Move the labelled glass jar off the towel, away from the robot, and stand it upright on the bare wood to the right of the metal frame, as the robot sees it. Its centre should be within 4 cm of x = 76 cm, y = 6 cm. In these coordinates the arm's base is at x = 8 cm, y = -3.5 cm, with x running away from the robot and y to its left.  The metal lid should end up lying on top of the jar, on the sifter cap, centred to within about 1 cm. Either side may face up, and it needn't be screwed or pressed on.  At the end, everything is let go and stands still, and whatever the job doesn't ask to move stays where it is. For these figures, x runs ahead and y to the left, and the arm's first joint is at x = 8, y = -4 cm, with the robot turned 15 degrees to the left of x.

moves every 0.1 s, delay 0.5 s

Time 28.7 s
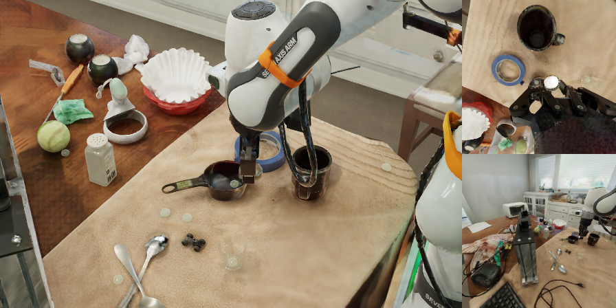C544 R504756502499600500493500400044e569613445

R407498526499503498490e441535533
R408500523499503497490e441539530
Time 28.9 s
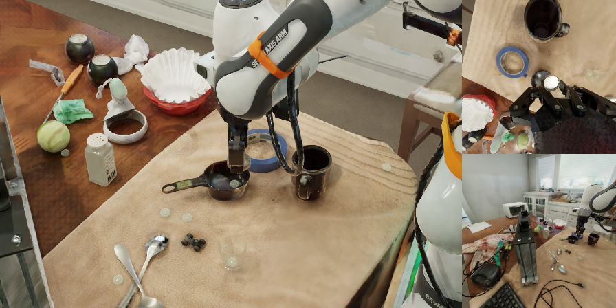C544 R497753505499600501494501400044e567613446

R412501519500503497490e442541527
R417502516500503497490e444543523
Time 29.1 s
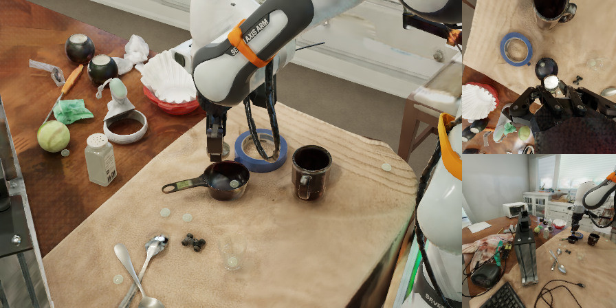C544 R487749509498600501495500400044e563615449

R424504512501503498490e448543520
R433506510501504497490e453541516
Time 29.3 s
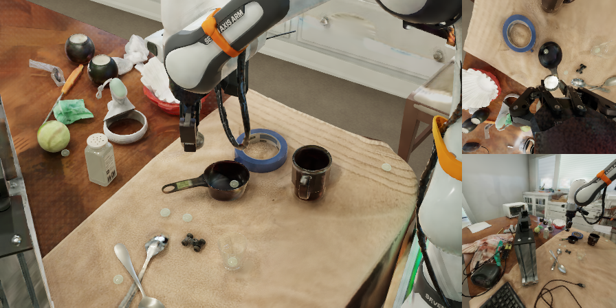C544 R475746513498600500495500400044e557618453

R443507508501504497490e459538513
R455509506501504497490e465534510
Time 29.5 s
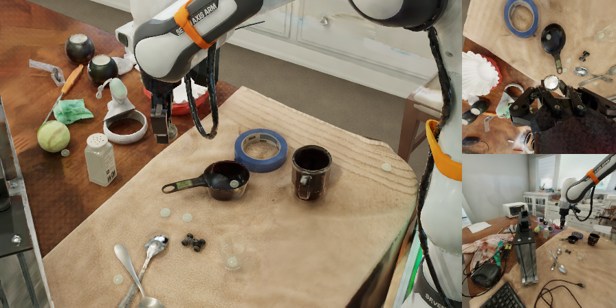C544 R463744515498600500496500400044e550622456

R467510506502503498490e473527507
R479512505502503498490e480520505
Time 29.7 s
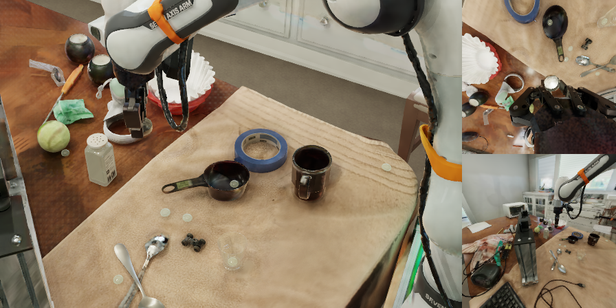C544 R451742516498600499496499400044e544626459

R488512504502503497490
R493512504502503497490
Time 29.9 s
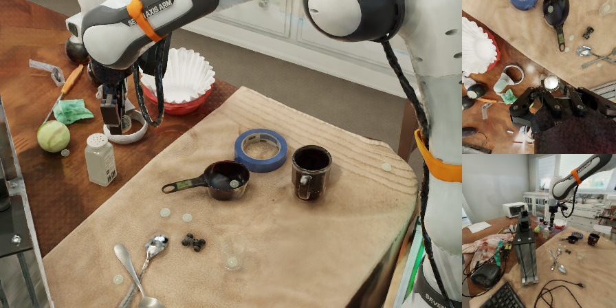C544 R443741517498600499496499400044e539630460

R495511503502503497490
R496511502502503498490
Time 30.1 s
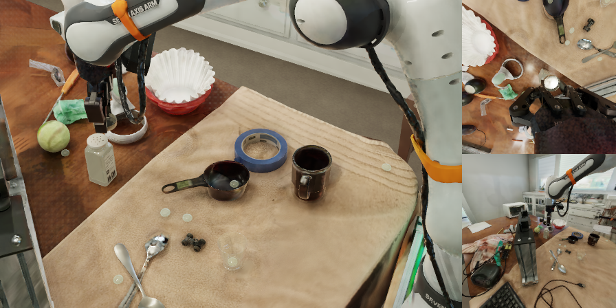C544 R437740517498600498495498400044e536634462

R496512502502503498490
R497511502502503498490
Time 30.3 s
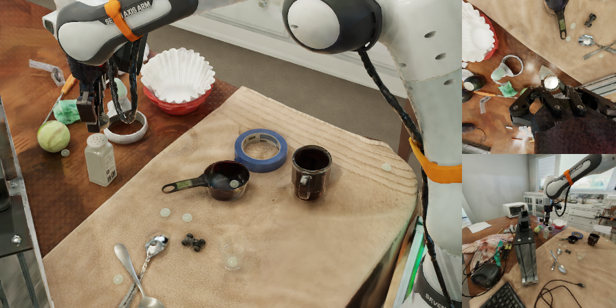C544 R434740518498600498496498400044e534635462

R498508503503502498490
R499504504503501499490
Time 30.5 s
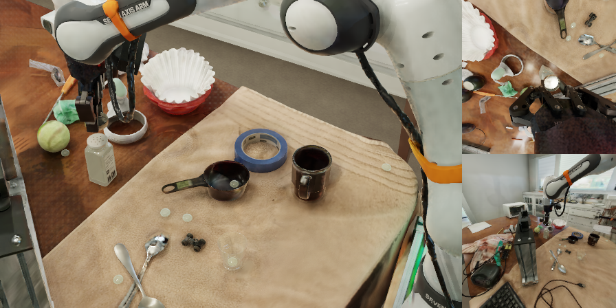C544 R434740518498600498496498400044e533636462

R500500504
R500498503
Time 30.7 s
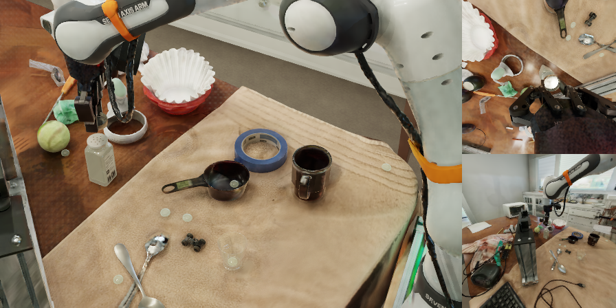C544 R433741518498600498495498400044e533636463

R501498502
hold
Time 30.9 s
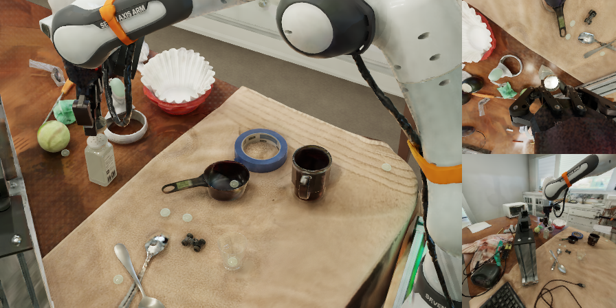C544 R433743517499600498493498400044e532637463

hold
hold
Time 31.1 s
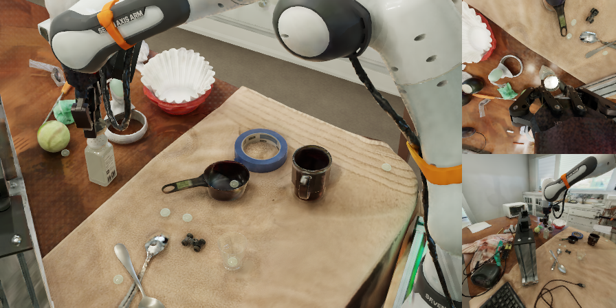C544 R432744518500600499492499400044e531638463

hold
hold
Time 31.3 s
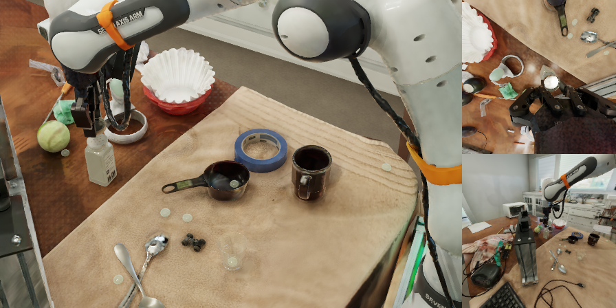C544 R432743518500600500492500400044e531638463

hold
R502506499
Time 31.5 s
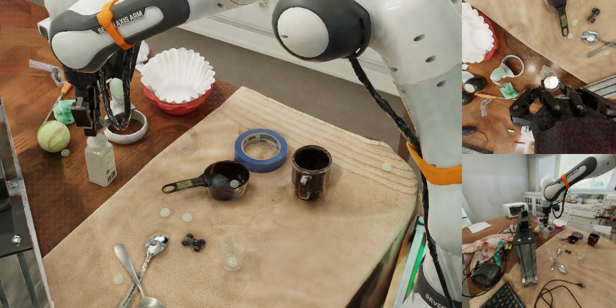C544 R432743519500600500492500400044e531638463

R502511498
R502514498
R501515499
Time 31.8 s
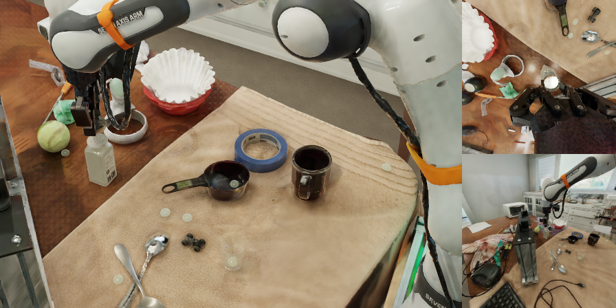C544 R432743519500600500492500400044e531638463

R500512500
R500512500
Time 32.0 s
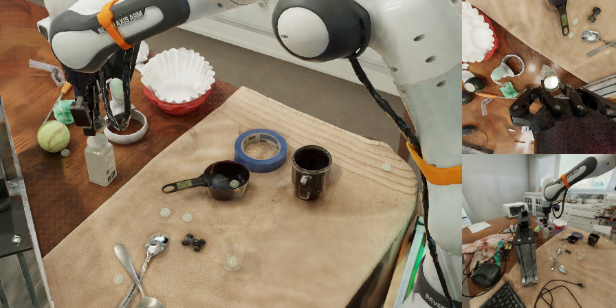C544 R432743519500600501492501400044e531638463

R499512501
R499512501
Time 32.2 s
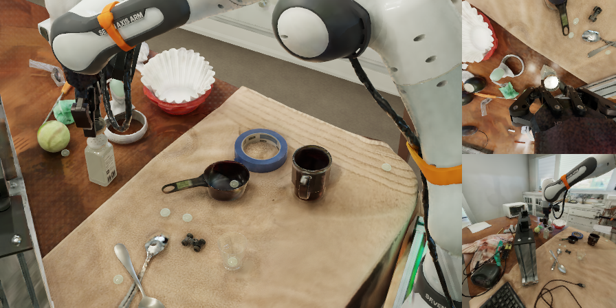C544 R432744519500600501492501400044e531638463

R499511501
R499510501
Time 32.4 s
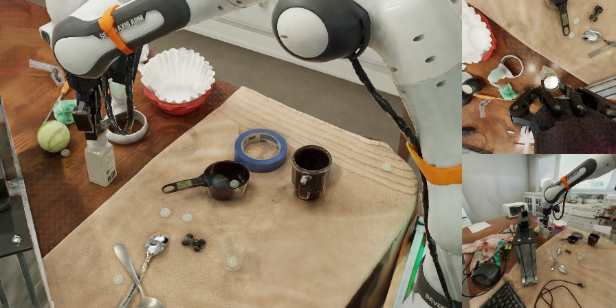C544 R433746518500600500492500400044e531639463

R500508501
R500506501
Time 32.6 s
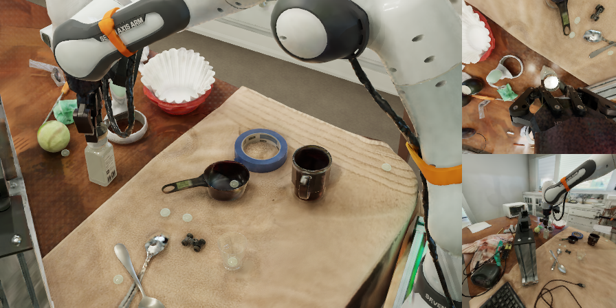C544 R433747518500600500492500400044e531639463

R500505501
R500504501
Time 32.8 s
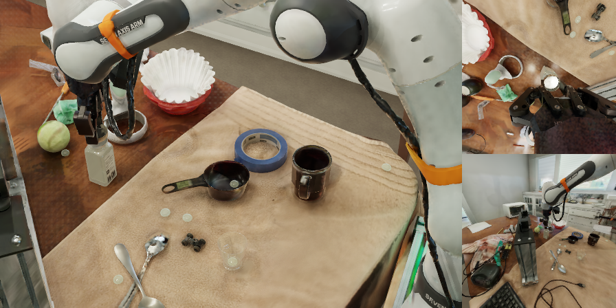C544 R433748518500600500492500400044e530639463

R500504501
R500503501
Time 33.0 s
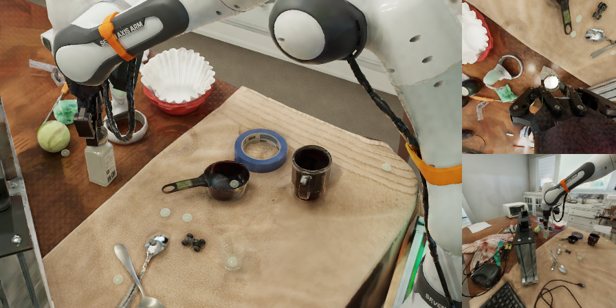C544 R433749518500600500492500400044e530640463

R500503501
hold
